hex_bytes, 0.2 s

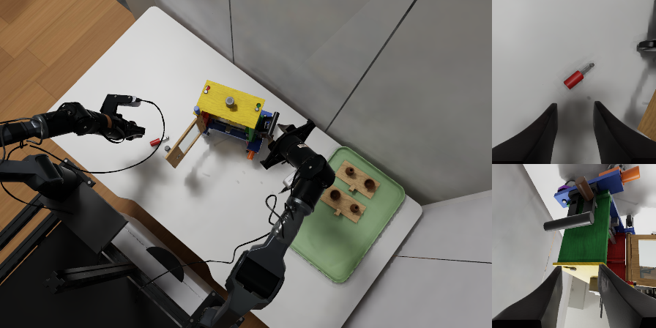R 78 949 291, -35 71 61, -75 18 -64, 35. L -335 1065 330, 33 94 12, 94 -31 -17, 35. Camera 1191, 0 98 22, 100 0 0

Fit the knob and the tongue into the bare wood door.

8E97E77F97DC8557E6A3D8177DF80580A840899A46
